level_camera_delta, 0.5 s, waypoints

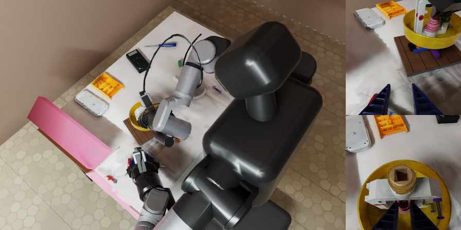R -121 1031 608, -43 66 62, 83 1 56, 17. L -143 1057 435, -30 40 86, 94 0 33, 32. Camera 1153, -1 86 50, 100 1 0

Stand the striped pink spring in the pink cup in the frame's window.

R498498502500500500483 L500500500500500500501
